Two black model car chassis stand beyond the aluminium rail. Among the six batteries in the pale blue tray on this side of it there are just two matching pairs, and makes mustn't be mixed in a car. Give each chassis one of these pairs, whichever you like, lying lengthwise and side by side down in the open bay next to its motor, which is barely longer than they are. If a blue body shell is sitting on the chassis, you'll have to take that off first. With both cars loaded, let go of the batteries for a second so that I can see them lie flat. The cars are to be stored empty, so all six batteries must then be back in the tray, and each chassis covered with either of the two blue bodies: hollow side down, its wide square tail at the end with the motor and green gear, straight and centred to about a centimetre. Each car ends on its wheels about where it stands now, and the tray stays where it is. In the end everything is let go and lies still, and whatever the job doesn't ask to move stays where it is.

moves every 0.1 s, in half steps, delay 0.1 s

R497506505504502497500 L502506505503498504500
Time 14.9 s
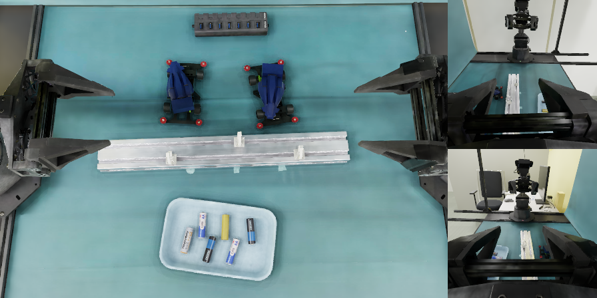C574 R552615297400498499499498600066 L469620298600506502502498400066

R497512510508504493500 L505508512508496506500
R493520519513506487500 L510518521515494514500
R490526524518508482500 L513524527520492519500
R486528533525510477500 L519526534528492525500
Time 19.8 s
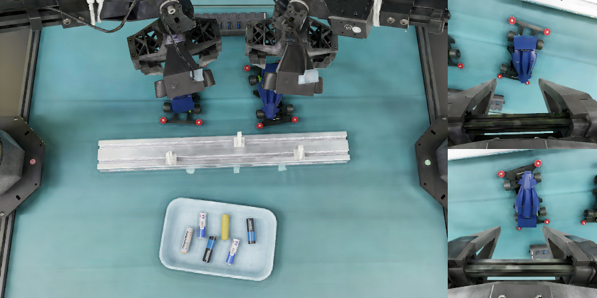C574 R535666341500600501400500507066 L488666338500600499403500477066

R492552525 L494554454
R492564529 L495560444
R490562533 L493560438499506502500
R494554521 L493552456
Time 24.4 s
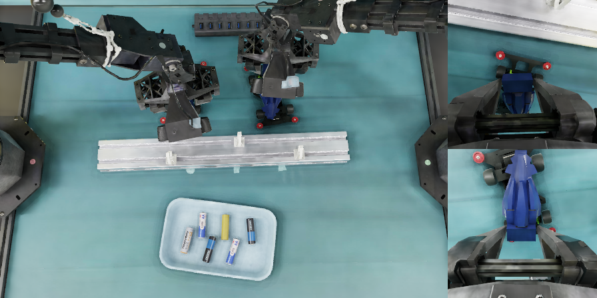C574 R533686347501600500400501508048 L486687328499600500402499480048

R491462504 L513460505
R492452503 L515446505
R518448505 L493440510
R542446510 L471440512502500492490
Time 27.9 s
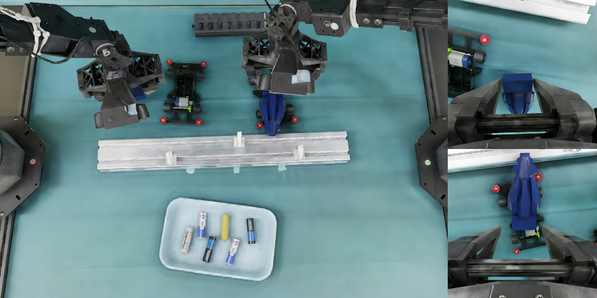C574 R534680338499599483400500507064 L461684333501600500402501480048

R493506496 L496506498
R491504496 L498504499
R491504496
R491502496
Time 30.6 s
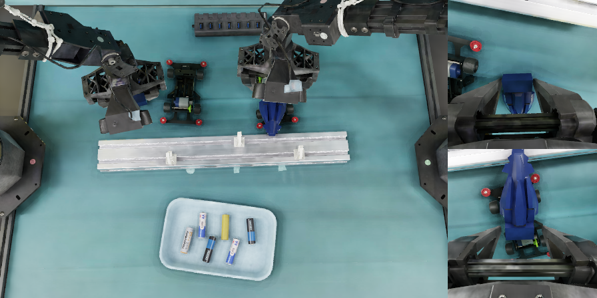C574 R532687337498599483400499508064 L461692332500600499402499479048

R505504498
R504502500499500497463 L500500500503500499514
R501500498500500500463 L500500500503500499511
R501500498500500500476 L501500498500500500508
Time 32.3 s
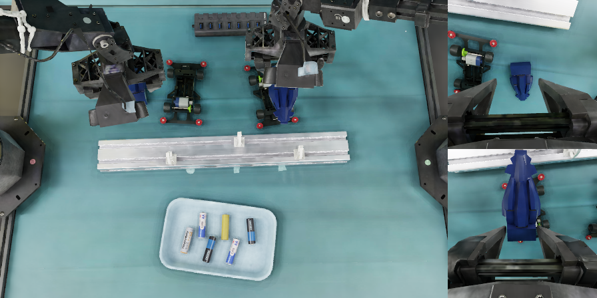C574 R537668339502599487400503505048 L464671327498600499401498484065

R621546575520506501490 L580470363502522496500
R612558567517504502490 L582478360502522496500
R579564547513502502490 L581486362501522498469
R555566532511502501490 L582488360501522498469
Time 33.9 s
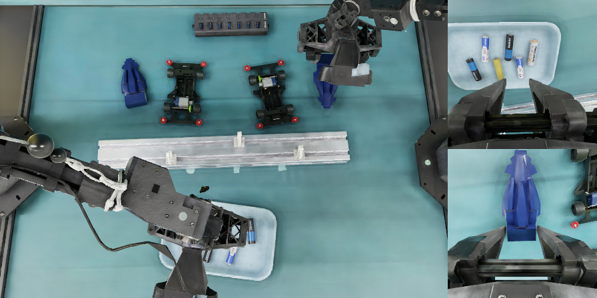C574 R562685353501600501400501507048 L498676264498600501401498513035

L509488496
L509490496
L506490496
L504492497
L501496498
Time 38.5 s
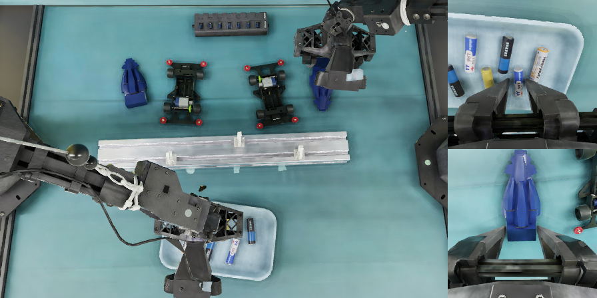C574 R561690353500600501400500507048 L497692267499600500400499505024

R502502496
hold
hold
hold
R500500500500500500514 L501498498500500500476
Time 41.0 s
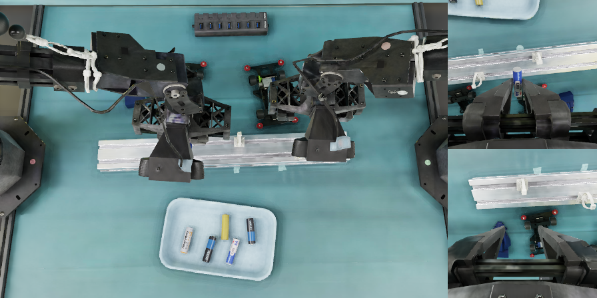C574 R543668312502600501400502502042 L491665305499599488400500506012

R422494349500492504493 L464514652488496501490
R422498349500492504500 L470542631488498501490
R423502347500492504500 L480564611491498500490
R430518359500492504500 L491576572494498499490
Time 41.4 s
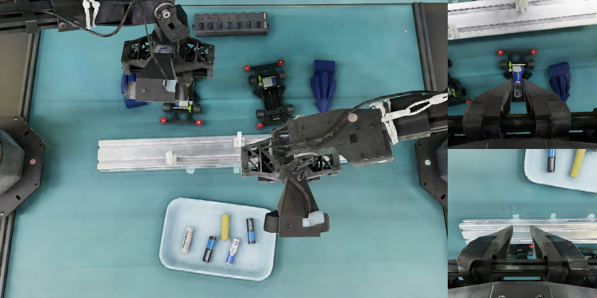C574 R532669287502600501400502498026 L484670330499598481400500505012

R436534374500494504500 L500580540
R452550413500496504500 L503564517
R463556441497496505500 L499554506
R473544469499498506500 L497532501
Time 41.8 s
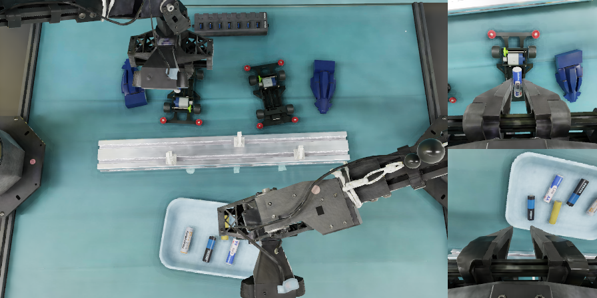C574 R524678268503600502400503494026 L484681338500598480400501505012

R479532483497500505500 L496520500
R485510486497500505500 L496510500
R486496488497500505500 L496508500
R489490490 L496508500
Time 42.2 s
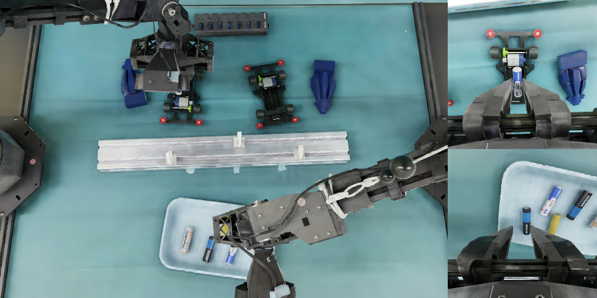C574 R522685266503600501400503494026 L485683338500598480400501505012

R489488490499500506500 L496506500
R489488490 L496504500
R489488490
R490488493
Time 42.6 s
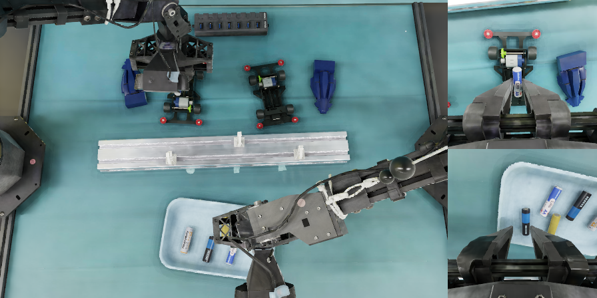C574 R522685265502600501400502494026 L484684338499598479400500505012

R492488494
R495490497
R496492498
R498494499
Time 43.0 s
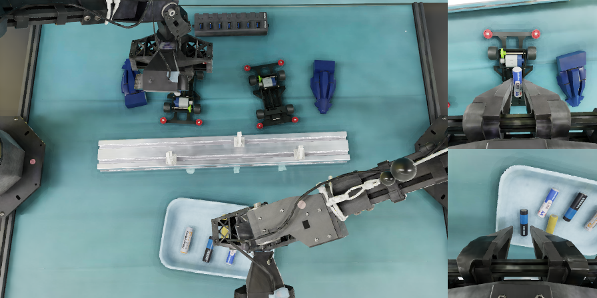C574 R521684265501600501400501494026 L484684338499598479400500505012

R497494501
R498494499
R498494499
R498496499
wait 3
R500510504 L501506503497502501490
R498522508498498499500 L499514506
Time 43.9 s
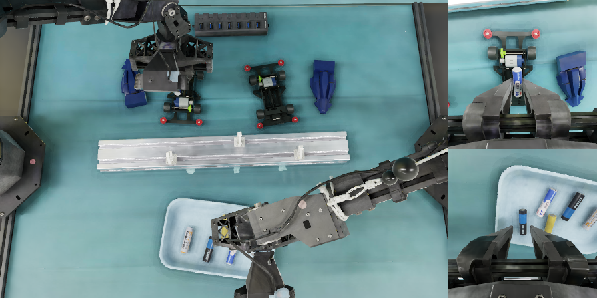C574 R521684265500600501400500494026 L484684338499598479400500505012

R500532509 L501518507
R505542512500496496500 L504514506
R510548512501498494500 L504512504
R513550513502500492500 L504510502
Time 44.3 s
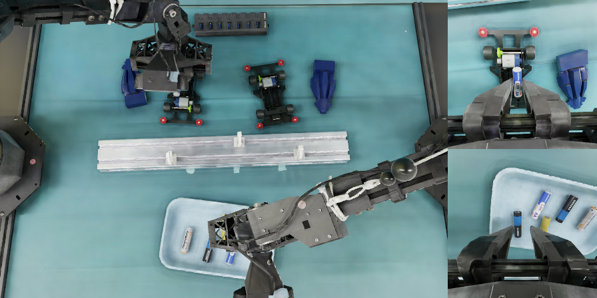C574 R519685264496600499400496492026 L483687339498598478400500506012

R513544513502500492500 L501508507
R516540513502500492500 L499506511
R513536513502502492500 L499504511
R512532513502502492500 L503500508
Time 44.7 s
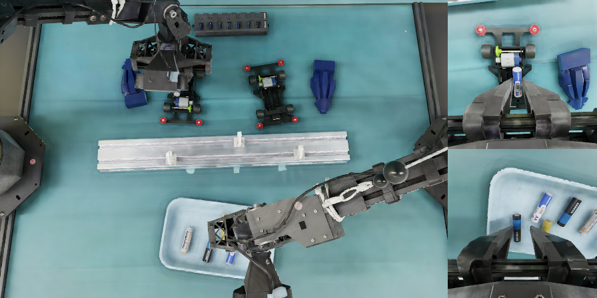C574 R519688264496600499400496491026 L483688340498597478400500506012

R512528513502500492500 L504498504
R513526513502500492500 L505498503
R512524511502500492500 L505498503
R512524511502502492500 L505498503
R512524513502502492500 L505496503
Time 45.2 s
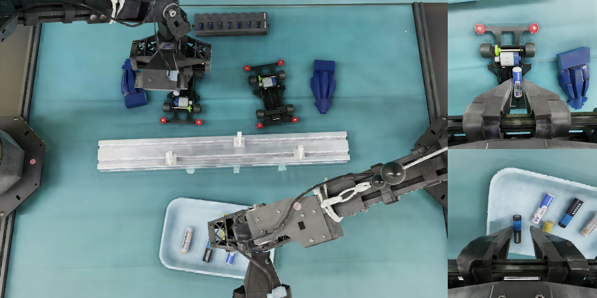C574 R519689264497600500400497491026 L483688340498597478400500506012

R509518509 L504496504
R508512506 L505498503
R507508504 L504498502
R504504500
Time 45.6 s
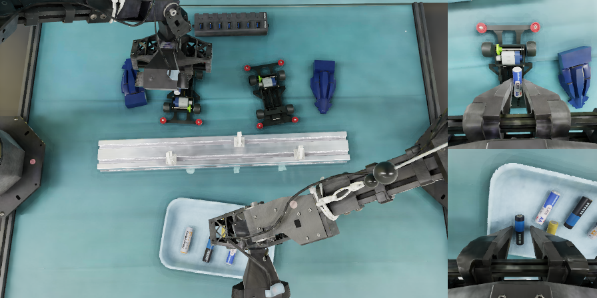C574 R520691265499600500400499492026 L483688340499598478400500506012

hold
hold
hold
hold
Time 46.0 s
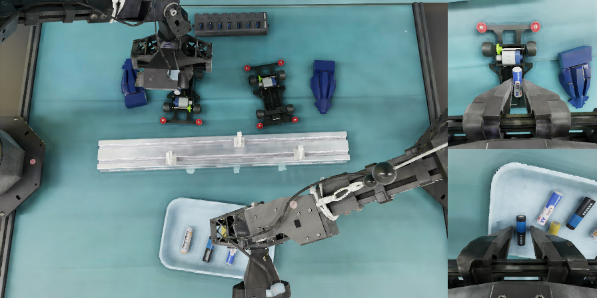C574 R520691265500600500400500492026 L483688340499598478400500506012

hold
L500504500
L502508501
R500500500500500500474 L500506500500500500514
R500500500500500500474
R500500500500498500487
R500498500500500500488 L500500500500500500492
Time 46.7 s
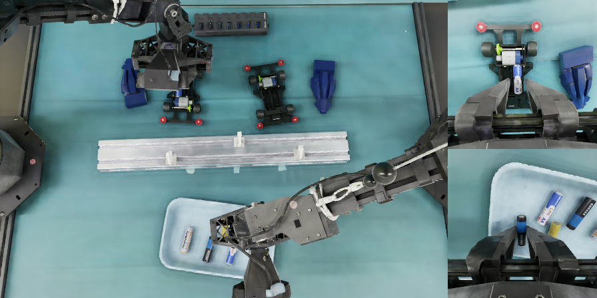C574 R520692265500600500400500492012 L483689340499598478400500506024

R500498500500500500488 L501500498500500500491
R499498502500500500488 L500500500500500500494
R499498502
R500500500
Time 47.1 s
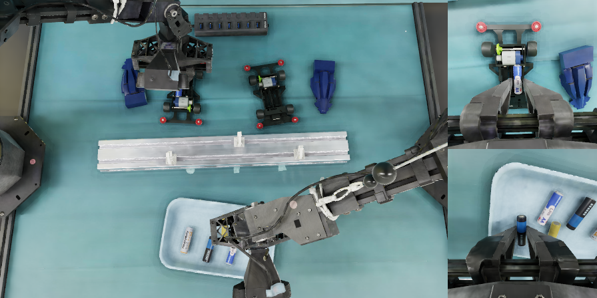C574 R520692265500600500400500492012 L483689340499598478400500506016

hold
R495490497 L504490502
R488480496 L507482504
R486462497 L509464504
R484446496 L509450504
R489424499500500504490 L508428497503500499500
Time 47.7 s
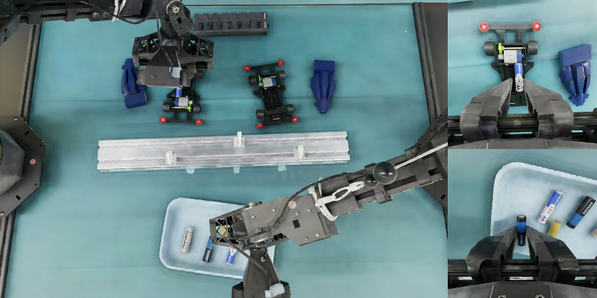C574 R521690266503600501400503492012 L484687341498597477400499506016

R494400504501498507490 L511406492506502496500
R517388529504498509490 L519402454506504496500
R539384551504496509490 L529406416509508496500
R560408590507496508490 L539432374509512496500
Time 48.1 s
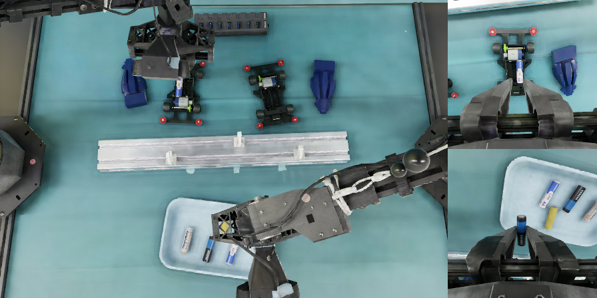C574 R523676268502600503400503491012 L485674337497598479400498506016

R571436621508496506490 L541454353511514496500
R562458643511498505490 L534476343511514496500
R549468652512498504490 L528488337511516496500
R527476659513498505490 L526492341511514496510
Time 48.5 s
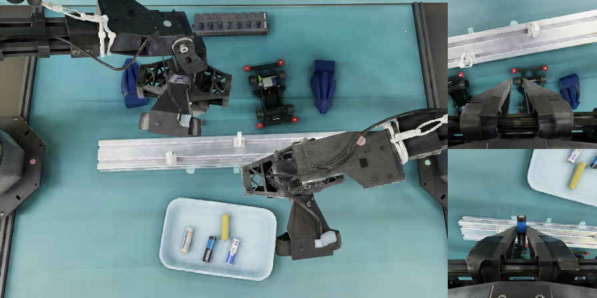C574 R534666289500600508401501487012 L492668313497599485401499514016

R515480662513496505490 L528496342511514496510
R501494662512496504490 L533498344511514496507
R493504660512498504490 L544502345511514496500
R487540632510498503490 L555512351509514496500
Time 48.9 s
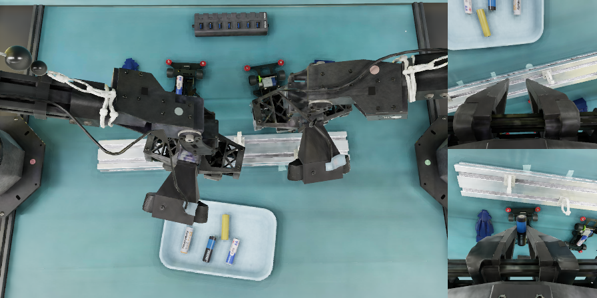C574 R537664317498599515401501484012 L497668286497600492402499522025

R482570607510498503490 L562518354509514496500
R481582564507498504490 L561536374509510496500
R489586535506498501490 L558550393507508495500
R497570514 L543562428504506496500
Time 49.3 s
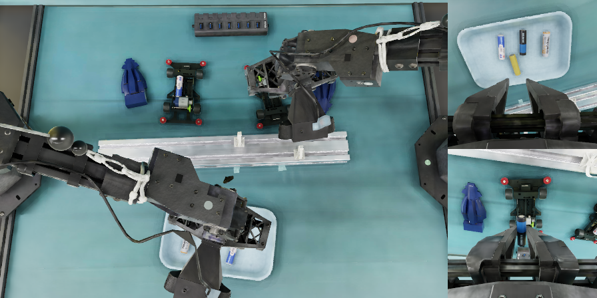C574 R535674334496598520401500484012 L507673262498600498404498529026

R500554504 L531566457504504497500
R501530503 L519554480
R501516503 L513538488
R502508501 L510514494
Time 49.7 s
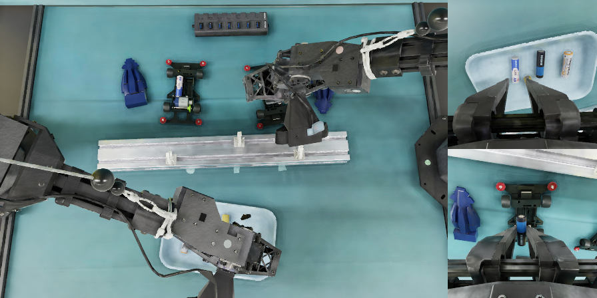C574 R535682334496598521402500482012 L511685256497600500405497532026

R501506503 L507500495
R502506501 L504496493
R501506503 L504494493
R502504501 L504494493
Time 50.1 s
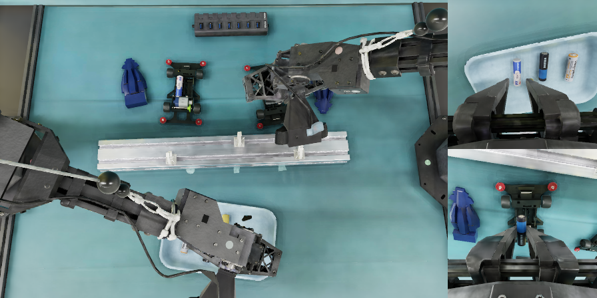C574 R535682334496598521402500482012 L512687256498600500405498531026

L504494493
L503494495
L503494495
L502494496
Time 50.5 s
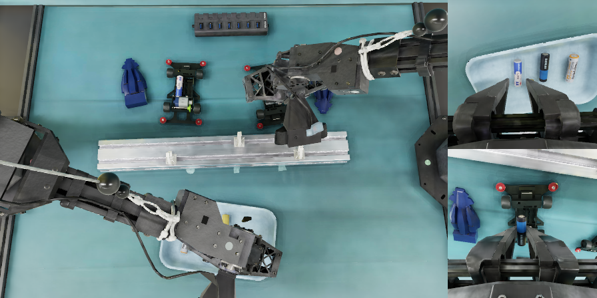C574 R535683335497598521402500483012 L512687255498600500405498531026

L503494499
L501496498
L502494501
L502496501
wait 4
R501508503 L497506501501502498500
R502514505 L495516502
R502520505 L493524505500504500500
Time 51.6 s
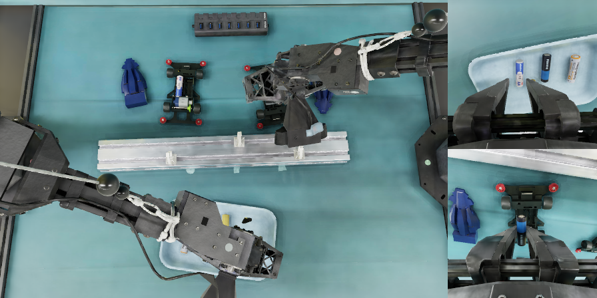C574 R535683335497598521402500483012 L512687255500600500405500531026

R502520505 L491528504
R501518503 L492528503
R499516502 L490532502
R500510500 L489530504
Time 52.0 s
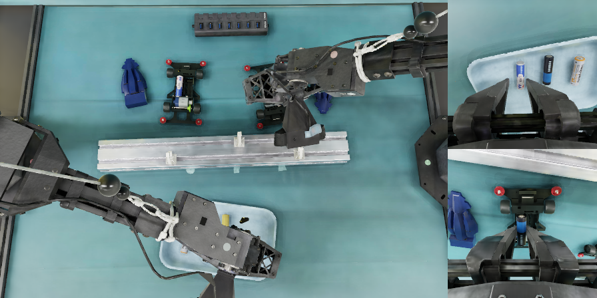C574 R535687335497598521402501483012 L513689255501600499405502532026

R499508502 L489532504
R502506496 L491530504502502505500
R504504491 L492528503502502505500
R504502493 L492524503502500505500
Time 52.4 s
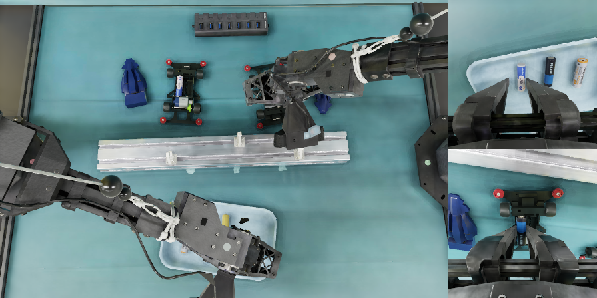C574 R535688335497598521401501483012 L513690255502600499405502532026

R499498493 L492522503502500505500
R496496494 L494520504
R496496496 L493520501
R498498495 L493520501
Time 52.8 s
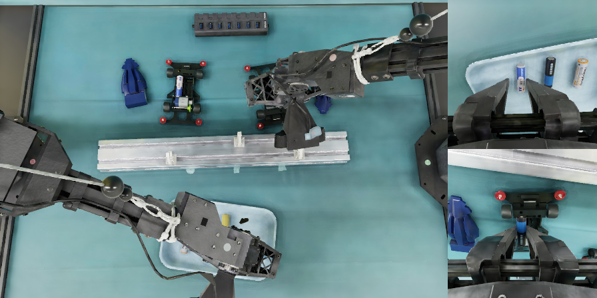C574 R536689335497598521401501484012 L513691255501600499405501532026

R496496494 L494514504
R497496496 L496508503
R499496497 L497504501
R499496497 L497506501
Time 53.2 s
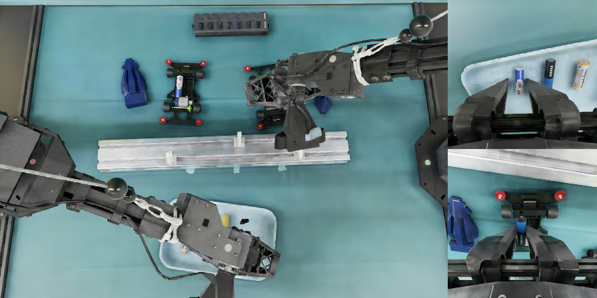C574 R536689334497598521401501483012 L512692255500600500405500532026

hold
hold
hold
hold
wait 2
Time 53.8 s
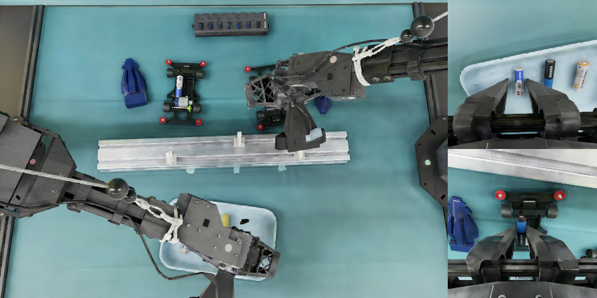C574 R536688334497598521402501483012 L512693255500600500405500532026

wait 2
R499504502
R500508500
R500508500500500500514 L500498500500500500474
R500506500 L500500500500500500474
R502506501 L500500500500500500487
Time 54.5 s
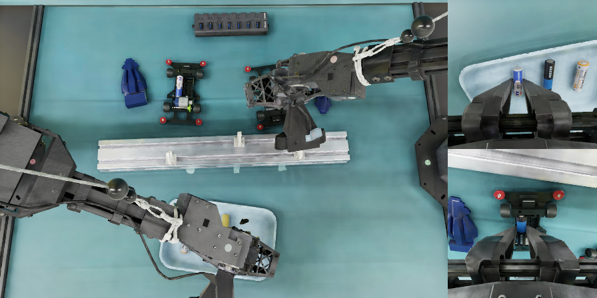C574 R535688334496598521402500483018 L512693255500600500405500532012

R502506501498500499492 L498500499500502500489
R502506501498500499491 L498500499500502500489
R502506501499502497494 L500500500500500500489
R504504502
